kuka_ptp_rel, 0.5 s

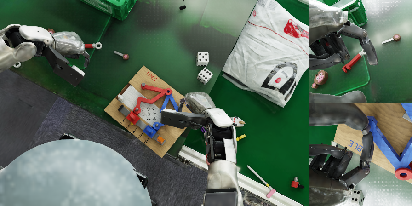R joints -46 3 36 -37 65 22 -24, 428 -43 46, -25 27 -93, 79 61 -4, 7, tips 88 107 102, 39 127 128, 15 103 70, -4 109 76, -20 104 68. L joints -37 52 -40 -93 -20 -43 -5, 375 314 164, -26 -16 -95, -89 43 16, 38, tips 96 -103 97, 41 -149 134, 15 -102 70, -3 -112 70, -17 -107 70. Camera 141 -94 1157, 24 13 -96, 47 -88 0

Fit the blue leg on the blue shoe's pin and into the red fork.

R: PTP_REL {A1 0.65, A2 0.09, A3 -0.20, A4 -1.27, A5 0.18, A6 0.18, A7 1.45}
R: GRIP(0.0)
L: GRIP(42.5)
